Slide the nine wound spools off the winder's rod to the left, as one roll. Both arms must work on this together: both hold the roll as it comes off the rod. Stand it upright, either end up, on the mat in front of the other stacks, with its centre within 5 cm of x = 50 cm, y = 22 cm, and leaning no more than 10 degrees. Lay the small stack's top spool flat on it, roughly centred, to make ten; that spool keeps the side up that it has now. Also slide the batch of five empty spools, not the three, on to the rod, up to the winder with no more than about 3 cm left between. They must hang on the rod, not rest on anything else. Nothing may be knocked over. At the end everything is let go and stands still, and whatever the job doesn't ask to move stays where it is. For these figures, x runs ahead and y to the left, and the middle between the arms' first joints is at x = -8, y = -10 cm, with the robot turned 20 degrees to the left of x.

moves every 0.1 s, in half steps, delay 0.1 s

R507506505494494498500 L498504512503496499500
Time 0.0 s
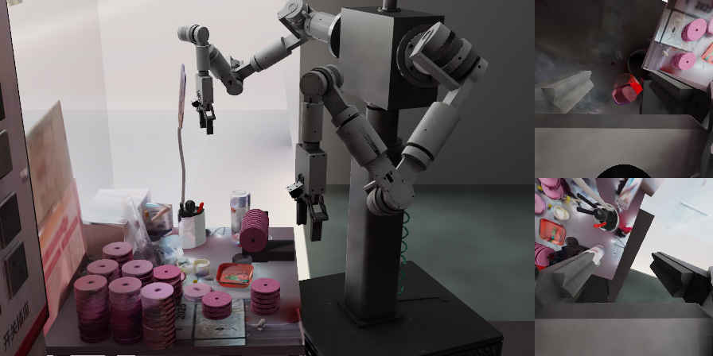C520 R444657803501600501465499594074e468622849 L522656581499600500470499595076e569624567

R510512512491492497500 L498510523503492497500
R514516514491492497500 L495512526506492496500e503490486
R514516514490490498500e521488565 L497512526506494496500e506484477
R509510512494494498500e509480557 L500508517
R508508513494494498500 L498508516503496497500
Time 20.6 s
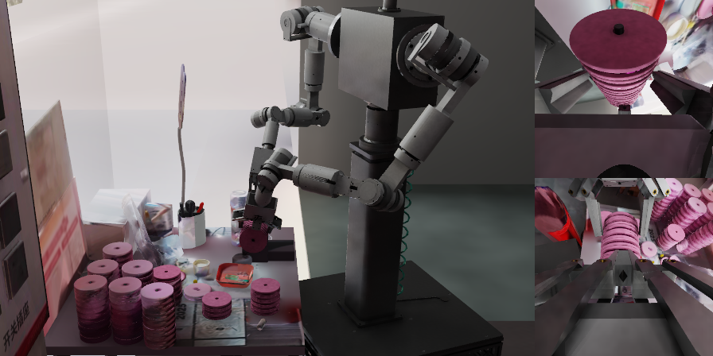C520 R490699720483574435402481504000e550650836 L489709706488572568402481503078e563639607

L499504502
L500504500
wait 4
L500500500499500502489
L501498498499500502489
L501498496500500500490
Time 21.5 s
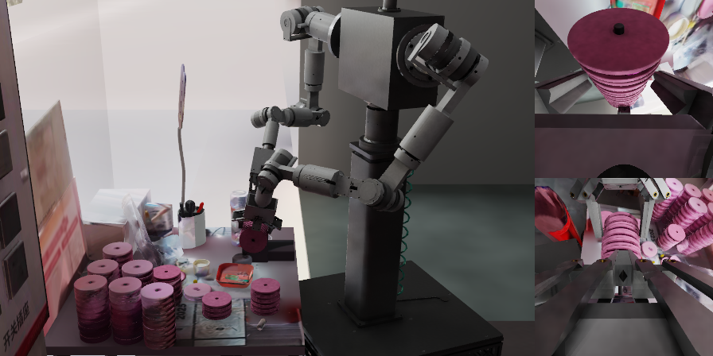C520 R490699720483574435402481504000e550650836 L489710706488573568402481503078e563639607

L501496498
L502494501
L503492499
L502494501
hold
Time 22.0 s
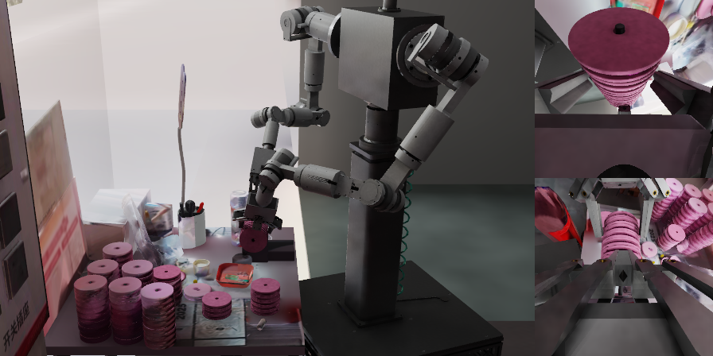C520 R490699720483574435402481504000e550650836 L489709706487573568402480503078e564639607

hold
hold
R499500502500500500540 L500502500
R499498502500500500540
R500498500500500500540 L498502499
R502498501500500500540 L498504499
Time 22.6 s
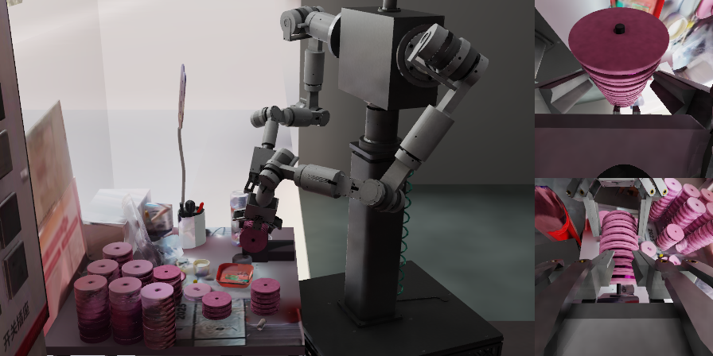C520 R490699720482574435402480504032e549650836 L489709706488573568402480503077e564639607

R501496498500500500534
R500496500500500500523
R499504497500500500510
R495512496
R497512497
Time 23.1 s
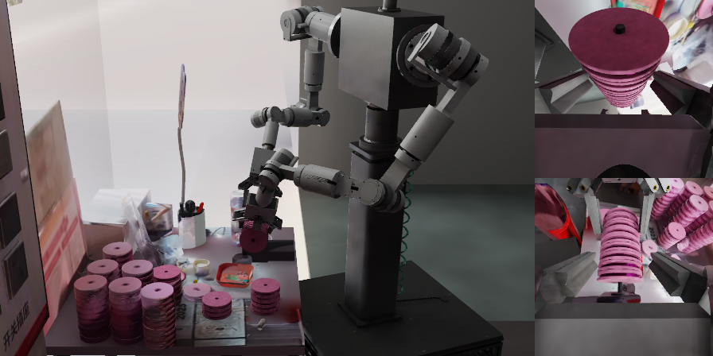C520 R490700721483575436402481504072e549650836 L489709706488573568402481503077e564639607

R497510497
R497512497
R498510495
R498508495
R497508497 Le495496492
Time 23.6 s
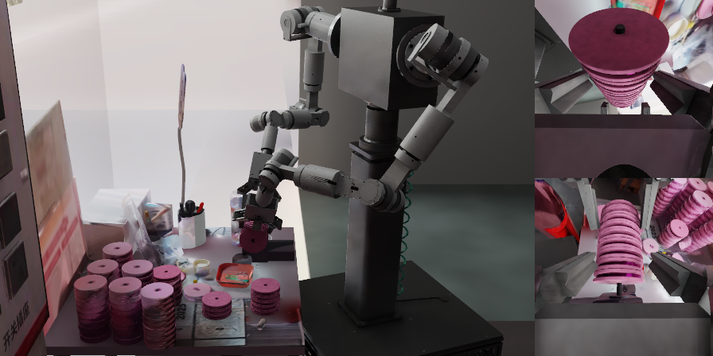C520 R489704720483575436402481504072e549650836 L489709706488572568402481503077e564639607

R499508497 Le495494490
R499504497
R498504499
R498506499
R498506499
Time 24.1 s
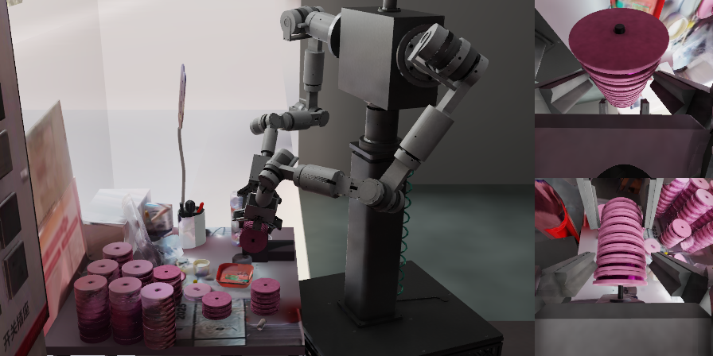C520 R489706719483575436402481504073e549651836 L489709706488572568402480503077e563639606

R496504499
R496504499
R498504499
R498504499
hold
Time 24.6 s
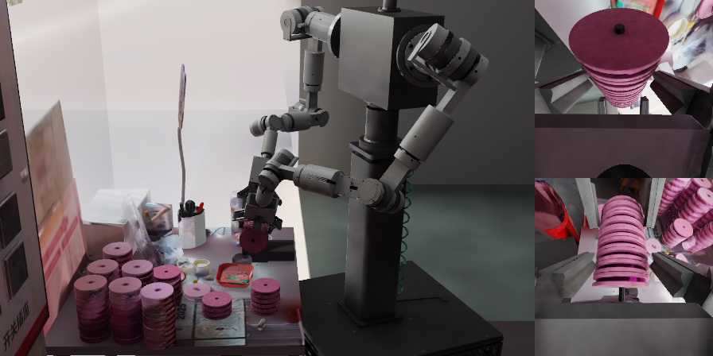C520 R490707718483574435402482504075e549651836 L489709706488572568402480503077e563638606

R497502501500500500491
R497502501500500500491
R497504503499500502492
R495504502499500502493
R496506501501500503493
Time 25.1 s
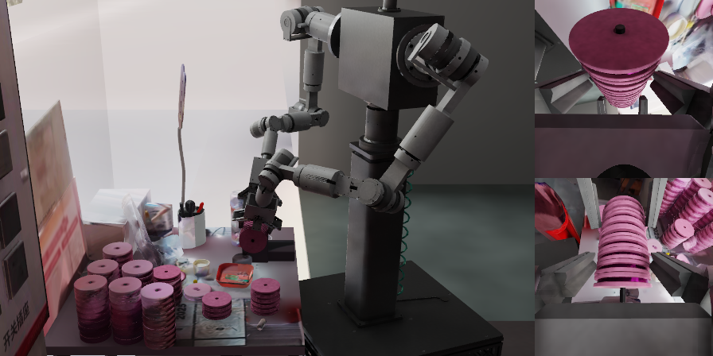C520 R490707718484574434402482504073e549651836 L489709706488573568402480504077e563638606

R496504501502500501493
R495500502
R497500503
R497500503
R496498505
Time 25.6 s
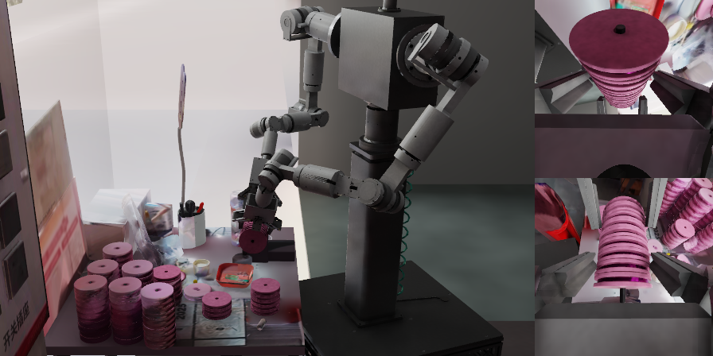C520 R490707717484574435402483504073e549651836 L489709705488573567402480504077e563638606

R497500503
R497500503501500503504
R495500502
R495500502499498502490
R495500502
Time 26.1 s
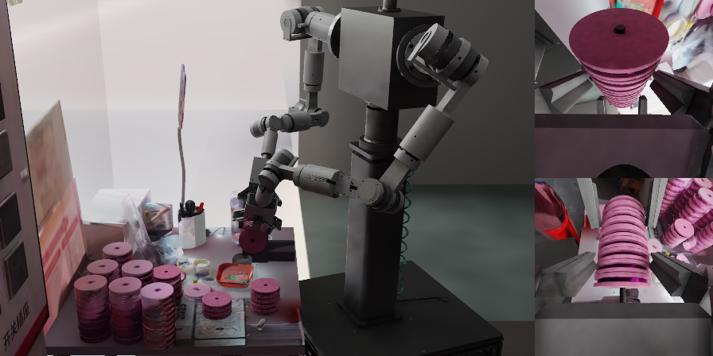C520 R490707718484574435402482504073e549651836 L488709705488573568402480504077e563638606

R496500501501500503504
R496500501
R497502503
R497500503
R495500502
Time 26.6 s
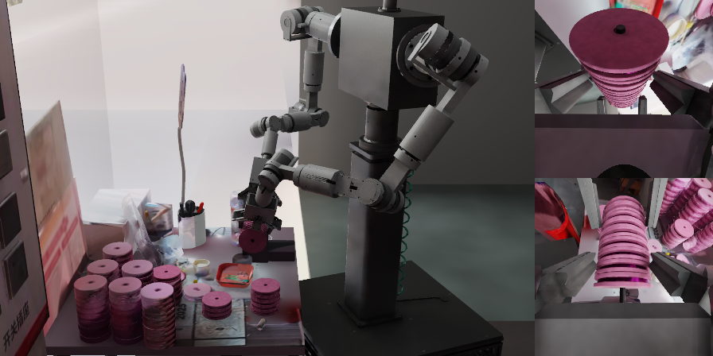C520 R490707718483574435402482504072e549651836 L488709705488573568402480504077e563638606

R499496502502498501514
R504492501
R504496501
R504498501
R504498501
R502500501
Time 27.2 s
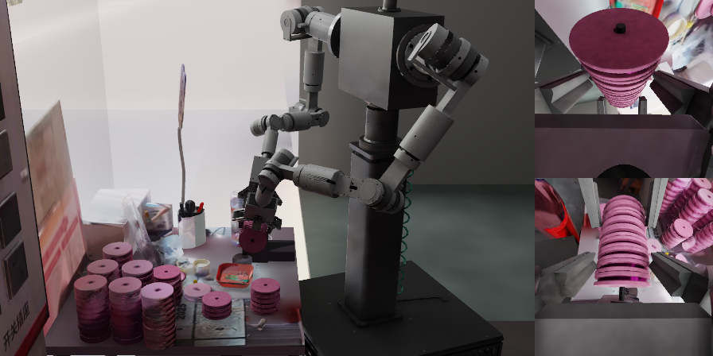C520 R490706718483575436402481504073e549651836 L488709706488572568402480503077e563638606

R498502499
R498504499
R498504499
hold
R499502502
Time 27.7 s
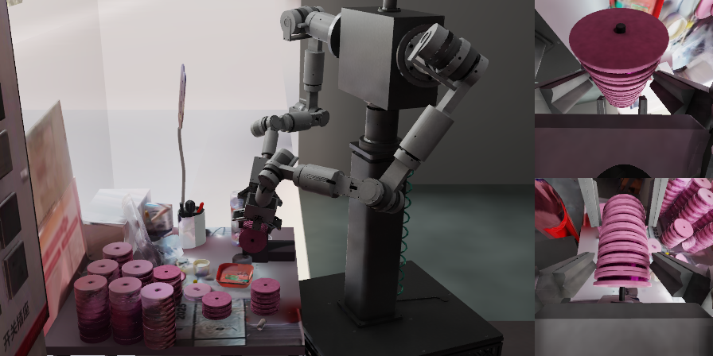C520 R490707718483574435402481504074e549651836 L488709706488573568402480504077e563638606

R499504502
R498504499
R498504499
R499504502
R499500502500500500491
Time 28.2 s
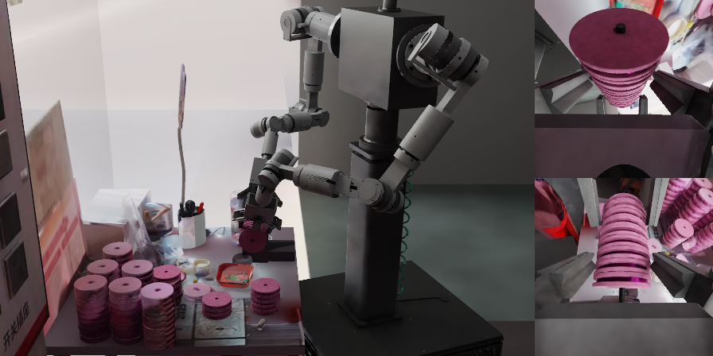C520 R490708718483574435402481504076e549651836 L488709706488573568402480504077e563638606

R499498502500500500491
R500498500500500500491
R500496500
hold
hold
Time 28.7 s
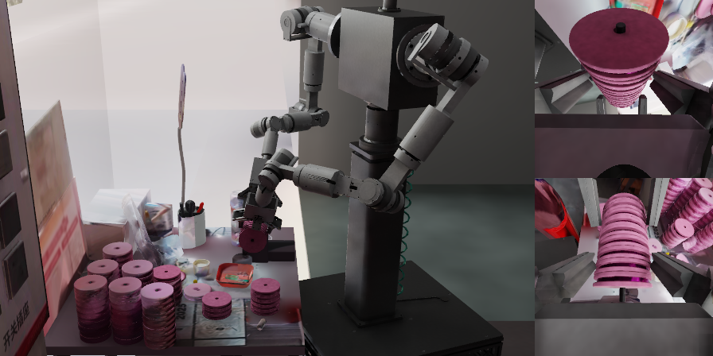C520 R490708718483574435402481504074e549651836 L488709706488572568402480504077e563638606

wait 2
L500502500500500500508
R500502500 L500504500
hold
L500502500
L500504500
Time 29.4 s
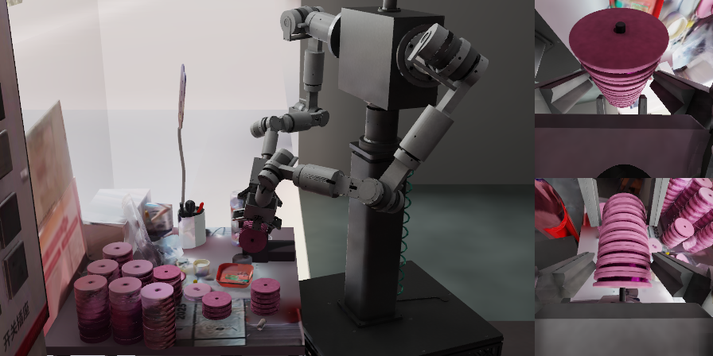C520 R490708718483574435402481504074e549651836 L488709706488572568402480504077e563638606

L500504500
L500504500
L498506499
L500506500
hold
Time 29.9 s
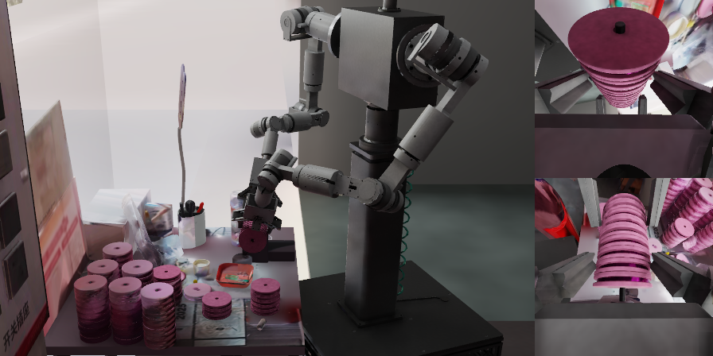C520 R490708718483574435402481504074e549651836 L488709706488572568402480503078e562638606

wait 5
L499506497
L499506497
L501506498
L501506498
L501504498
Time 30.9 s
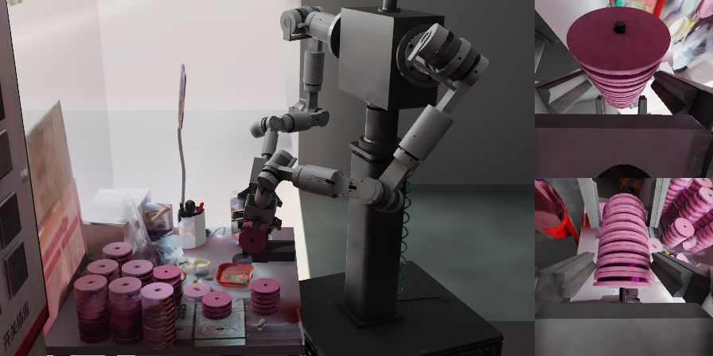C520 R490708718483574435402481504074e549651836 L488710706488572568402481503079e562638606

hold
L499504497
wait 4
L503500497499500502490
L503496497
L504496495
L504494495
L501496498
L501498498
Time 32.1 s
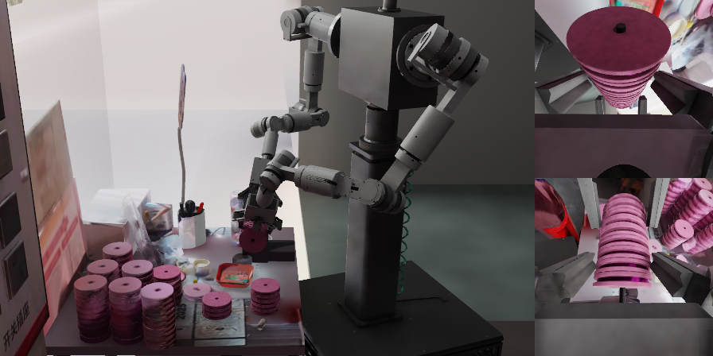C520 R490707718483574435402481503074e549651836 L489709706487572568402480502079e563639605

hold
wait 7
R498502499 L501502498
R498500495 L499504496
R498500487 L498504487
R498502482 L499502480
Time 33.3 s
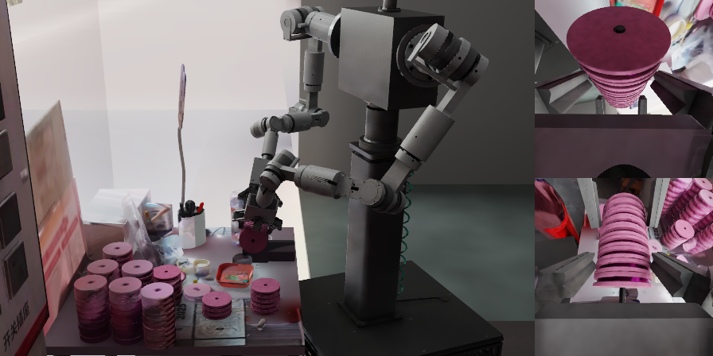C520 R490707717483574435402481503074e549651835 L489709705487572568402480502079e564639605

R497500478 L498500476
R497500473 L498500471
R498500476 L498502476
R498500476 L501502475
R497500473e477504487 L499500472
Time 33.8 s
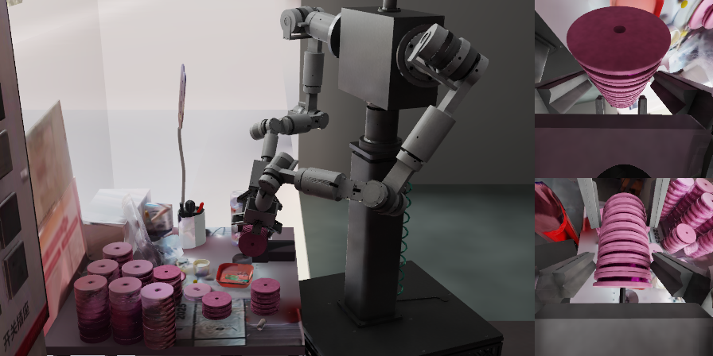C520 R490708711483574435402481503074e548651830 L488710699487572568402480503078e564638601

R499500474e474504490 L498500471
R496500475 L499500474
R497500473 L499502472
R499500474 L499502472
R499500474 L499500474
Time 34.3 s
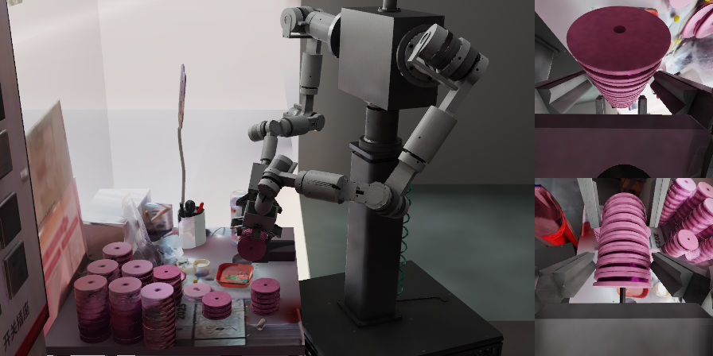C520 R489708704483574435402481503074e543652824 L488710692487572568402480502078e565638597

R499500472e475502487 L498500471
R499500474e472502490 L499502472
R496500475 L499502472
R497498473 L498502471
R497498473 L499500474
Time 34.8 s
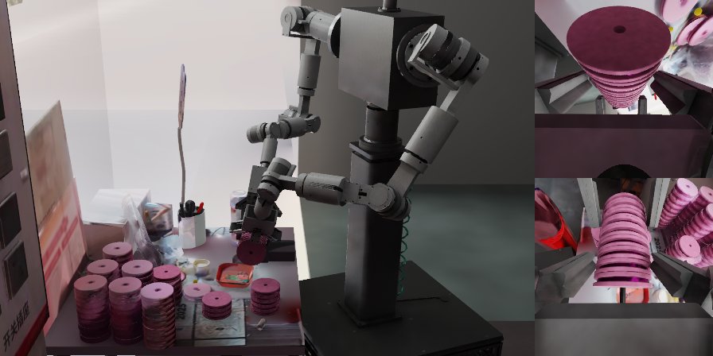C520 R489708697483574435402481503074e539652820 L488710685487572568402480502078e567637593

R497500473e473500486 L499500474
R499500472e470500489 L498500471
R496500475 L498500471
R496498475 L501500475
R497498478 L500502477
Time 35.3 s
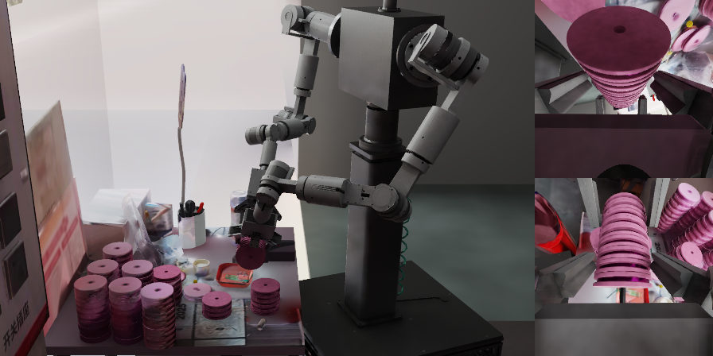C520 R489708690483574435402481503074e535652815 L487709678487572568402480502078e567636589

R499498478e476500489 L499502480e503502499
R501500481e472500494 L498500482
R497500484 L498500482
R497498484 L499500485
R498500487 L499500485
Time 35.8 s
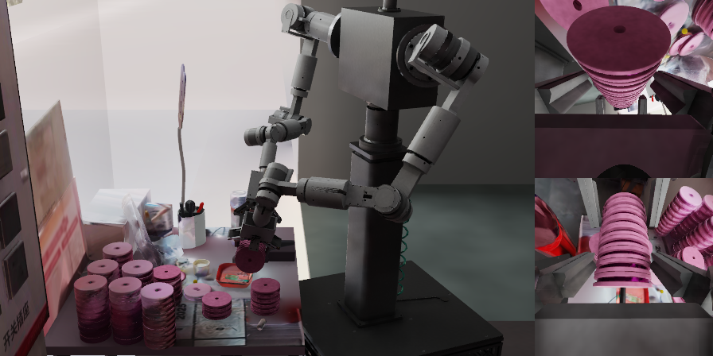C520 R488708685483574435402481503074e531652811 L487709673487572568402480502078e568636587

R500500489 L499502485
R500500489e477500498 L500502487
R500500489e472500501 L500500489
R498500493 L499500491
R498500493 L500502494
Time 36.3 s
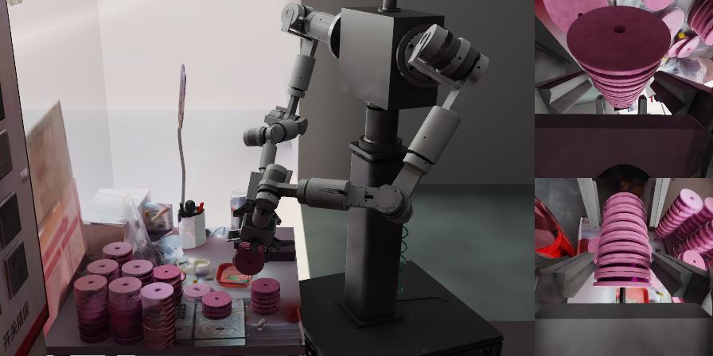C520 R488708682483574435402481503074e527651810 L487709670487572568402480502078e569635586

R498500493 L499502491
R501500492 L499500491
R500500494e480498501 L500500494
R499500496e478498503 L498500493
R499500496 L500500494
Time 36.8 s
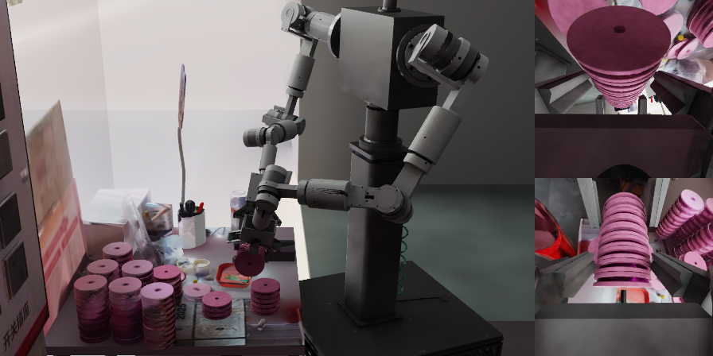C520 R488708680483574435402481503074e525651809 L487710668487572568402480503078e569635585

R499500496 L499502496
R499500496 L499502496
R499500496 L500500494
R499500496e483498500 L500500494
R499500496e480498501 L500500494
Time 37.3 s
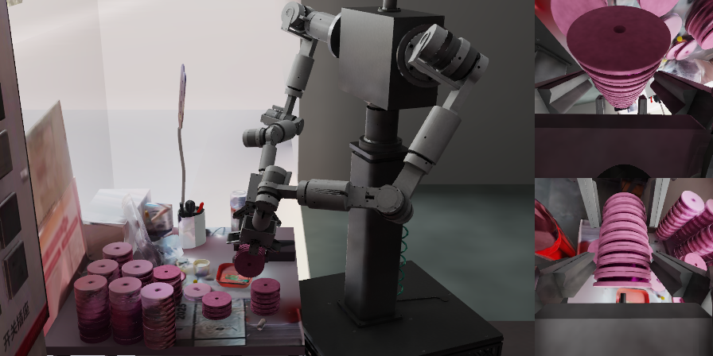C520 R488708679483574435402481503074e524651808 L487710667487572568402480502078e569635584

R498498495 L500500494
R499500496 L499502496
R501500496 L499502496
R501500496 L500500494
R499500497 L499500496
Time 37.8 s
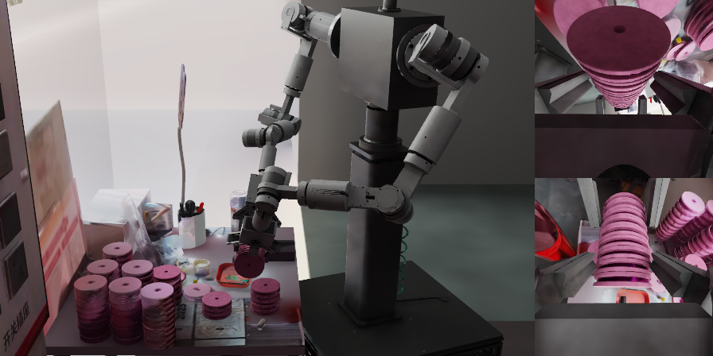C520 R488708678483574435402481503074e521651808 L487710666487572568402480502078e569635584

R501500498e485498501
Re486498503
hold
hold
hold
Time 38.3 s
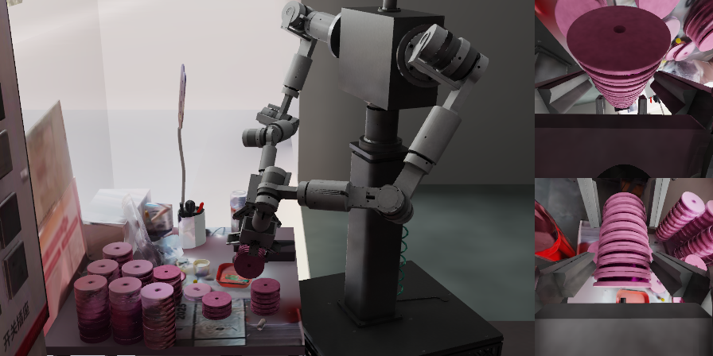C520 R488708677483575435402481503074e520650807 L487710665487572568402480502078e569635584

hold
R499500502500502500514
hold
hold
hold
hold
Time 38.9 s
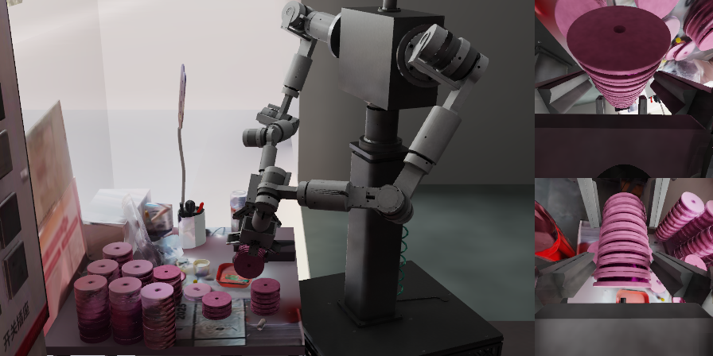C520 R488708677483574435402481504074e520650807 L487710665487572568402480503078e569635584

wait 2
R501494509
R505486517
R505486517
R503484516 L496496499497504503490
R504482518e489502517 L493494495494508506490
R504480518e489502519 L492492493495508507490
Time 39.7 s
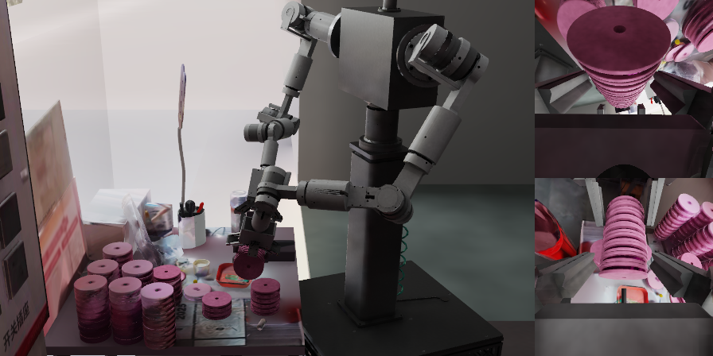C520 R489704681483575436402481504074e520651811 L486710664487573567402479505078e569634583

R504480518 L492490493495508509490
R505482517 L491492495494506506490
R502484518 L491492495494506506490
R502480518 L491490495495508509490
R504480518 L491492495495508509490
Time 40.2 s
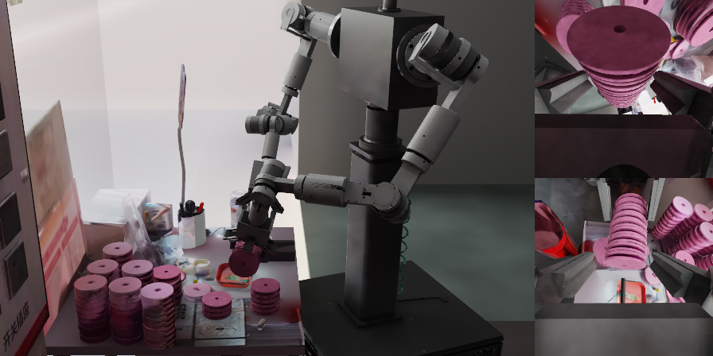C520 R490699686483575436402480504074e519651815 L484707663486576564405472513078e567633582

R504480518 L492492493493508508490
R502484518 L491492495493508508490
R493486514503496503500 L489492494492510510490
R484486515505492508500 L486490491488514515490
R485488512504494508500 L488490491491512514490
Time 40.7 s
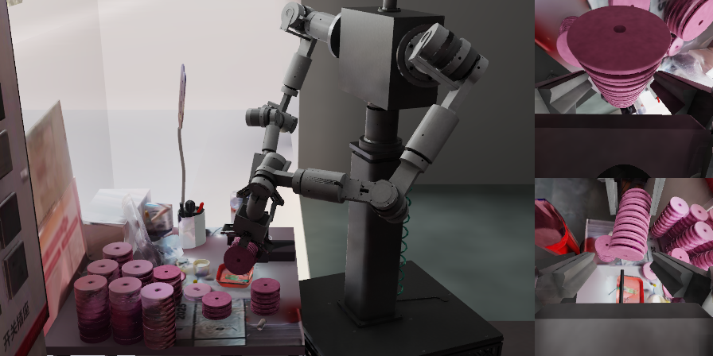C520 R490695691483576437402479502074e518651817 L481705661485579559409465523078e565631581

R480496508504494508500 L488492493491510512490
R475500504504492508500 L488496493492510510490
R471502504504494508500 L486496493491512512490
R482502504503496503500 L491496497493508508490
R483502500502496505500 L489496496492508510490
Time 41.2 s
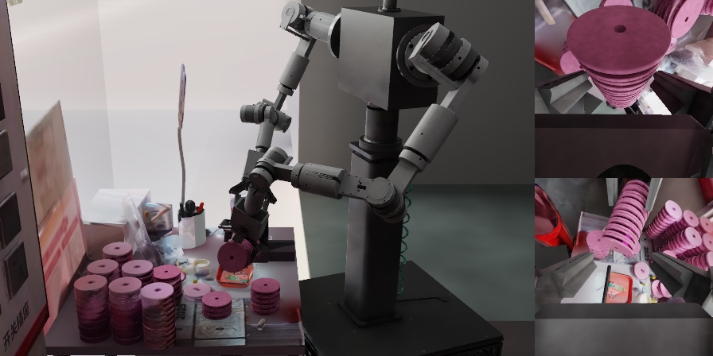C520 R484694693481576438404473495074e512650818 L479704659482582554417458536078e563629580

R475504499504494508500 L483496494491512514490
R474504501505492508500 L484496492489514513490
R474504501505492508500 L481498493489514513490
R472504501505492508500 L479500492488514515490
R472504501504494508500 L481500493490512516490
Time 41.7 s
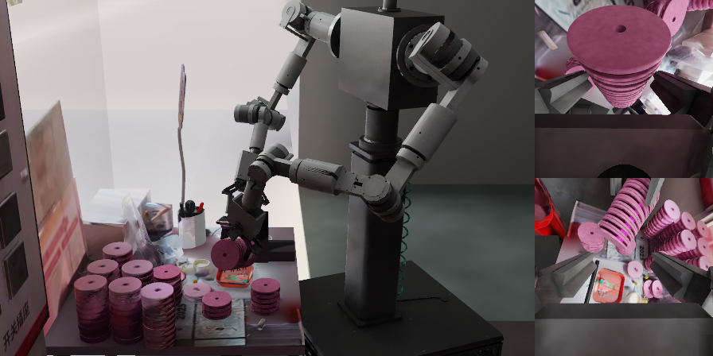C520 R478695693480578440407466488074e506649817 L475704657479585548427453550078e561628580

R472504501504494508500 L481500495490512516490
R474504501505494508500 L479502494489514513490
R472504501505494508500 L479504494489514513490
R472504501504492508500 L476502496488512515490
R472504501504492508500 L479504494488514515490
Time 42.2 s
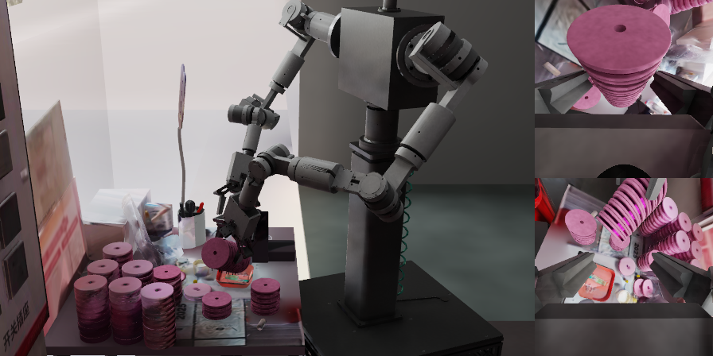C520 R471697694477579443410460481074e501647816 L469704655472586542441450563078e559627580

R474504501505494508500 L481504493489514513490
R474502501505494508500 L481502495491512514490
R472504501504492508500 L478504496490514516490
R474504501504492508500 L481504495489514513490
R474504501505494508500 L481504495489512513490
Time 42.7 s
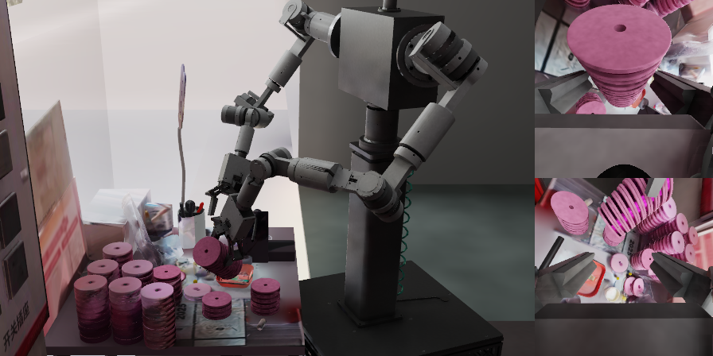C520 R464698694475579444415455473074e496645816 L464705654466586538457450575078e558626581

R472504501505494510500 L479504494488514515490e504506508
R475504499504492508500 L482504496488514515490
R472504501504492508500 L482504498491512514490
R472504501504494508500 L482504498491512514490
R473506499505494508500 L481502495491512514490
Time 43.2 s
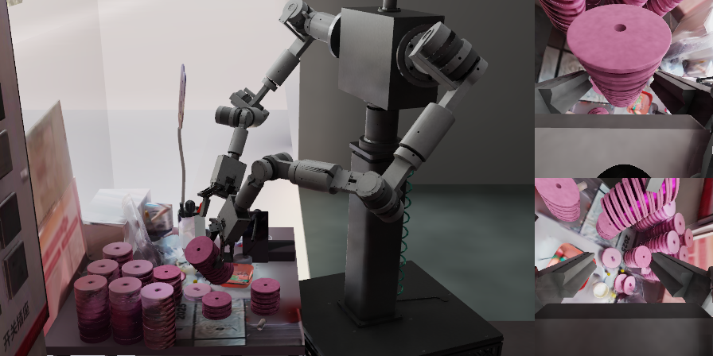C520 R457699694473580446420450466074e491643815 L459706652459585534472453584078e558627582

R482502498502496505500 L488502498493508508490
R482504498502496505500 L488502498493508508490
R477508498504494508500 L484504496491512512490
R474508497504494508500 L482504496491512514490
R484504498503496503500 L488502498493508508490
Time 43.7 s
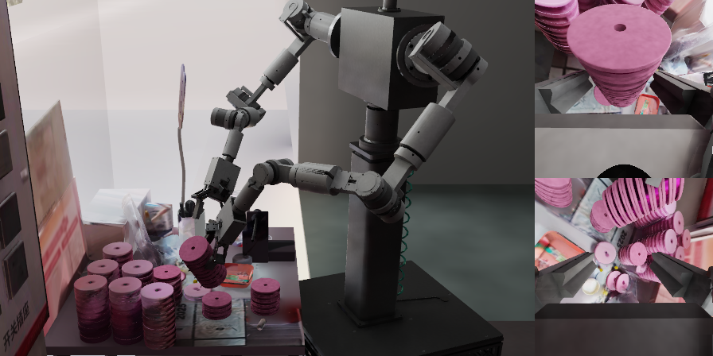C520 R451701694470580447426446460074e488641814 L454707652453582531487459590078e558627582

R484506496502496505500 L488502498493508508490
R479510494504494508500 L482502496491512514490
R477512494505492508500 L482504496490514516490
R487506495502496505500 L488502498493508508490
R488508493503496503500 L486504497493508508490
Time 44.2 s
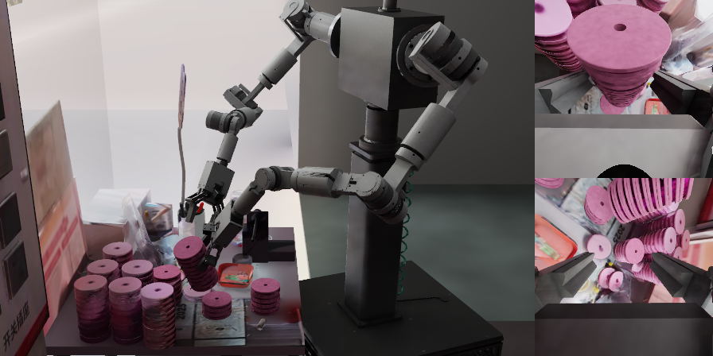C520 R445704693468580449431443454074e485639812 L450707650447580529500466594078e558627582

R482514491504494506500 L481508495491512512490
R480516491502496507500 L478508496491512514490
R489508494 L486504497493506508490
R490508492503496503500e488492491 L488504498493508508490
R485516488504494506500e488490485 L486508497491512512490
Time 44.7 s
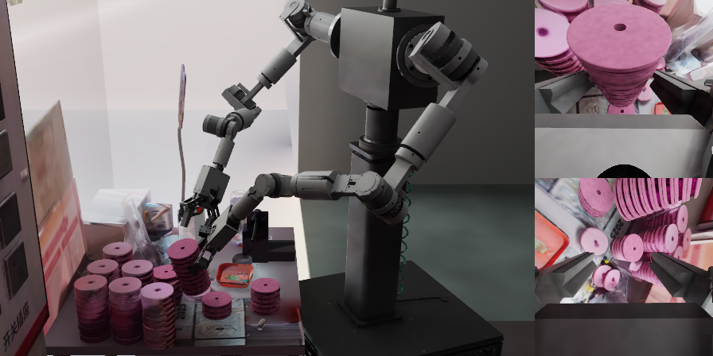C520 R441707692466580450435442451074e484638811 L445709649442577528511474596077e558627583

R481516487502494505500 L484510496491512514490
R488510491 L490508498493508508490
R491510490501498503500 L492508499494508506490
R488516487502496505500 L492512499492510510490
R486518486502496505500 L489512500491510512490
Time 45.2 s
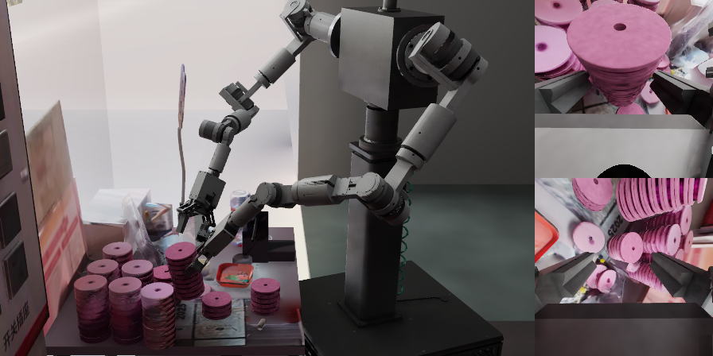C520 R437711689465580450440441447074e482637807 L442711648438573528522483596077e559628584

R488518487502496505500 L491510501494510511490
R488518487502496505500 L494512500495508507490
R486518486502496505500 L494514500496504505490
R486518484502496505500 L495516502496504505490
R488518485502496505500 L497516501496506505490
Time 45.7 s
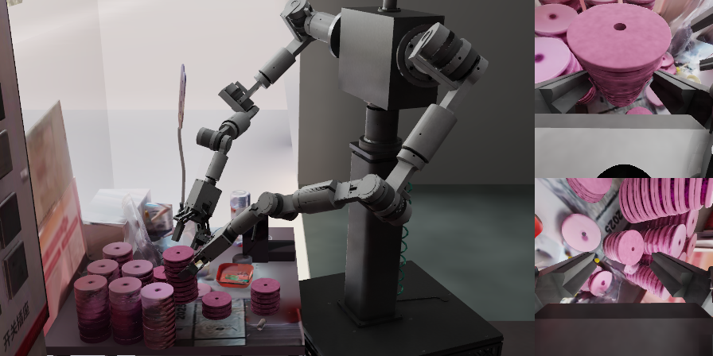C520 R433716686463579451444439443074e483635802 L440715648434570528530491595077e560630586

R486518484502496505500 L496518501497504503490
R486518486503496503500 L497522501497502503490
R486518486503496503500 L499522504499504504490
R486516484502496505500 L499522504499504504490
R493508489 L499512502
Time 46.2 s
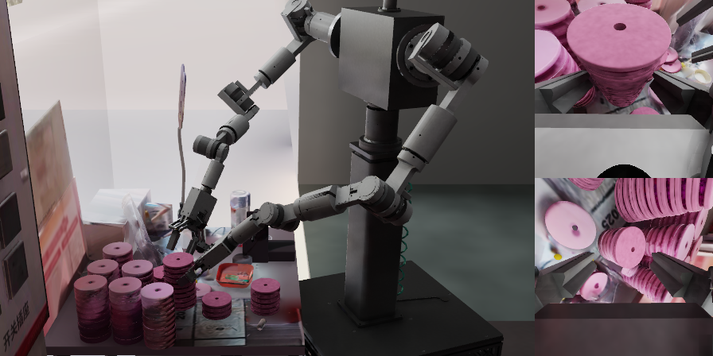C520 R429722682462579452449439440074e483634796 L439721648433568528534494594077e561632590

R499500496 L501514503499502502490
L499518502499502502490
L499518502497502501490
L499516502497502503490
L499514504
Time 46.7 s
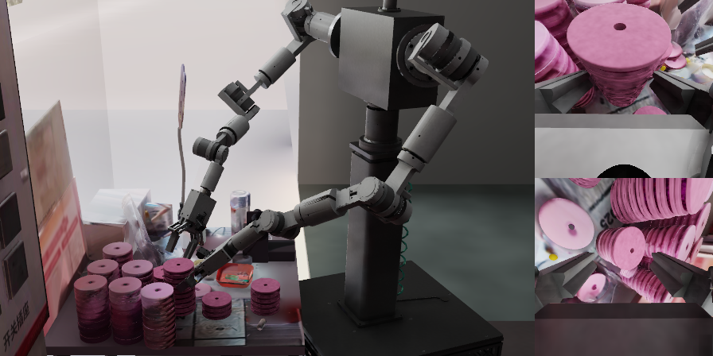C520 R429722682461579452450438439074e483633794 L439725648432567528536497593077e561634593

L501514504499502502490
L499510502
L499508502
L499508502
L499508502
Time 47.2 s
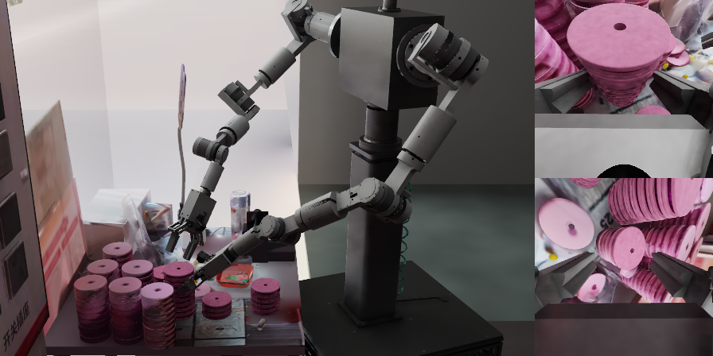C520 R429722682461579452450438439074e483633794 L439728648431567528537498593077e562635596

L500508500
L500508500
L499506502
L499504502
L499504502
